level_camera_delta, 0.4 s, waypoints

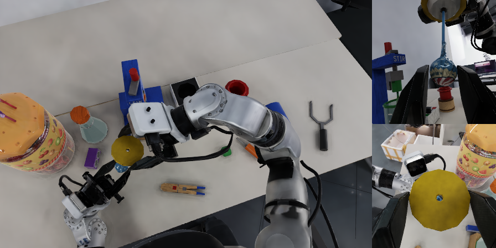R -102 427 134, -85 44 -30, -34 -2 94, 58. L -135 514 125, 64 -61 47, 68 17 -71, 26. Camera 680, 0 92 40, 100 0 0

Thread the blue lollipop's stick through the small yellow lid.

R499505500500500501485 L500500500500500500488
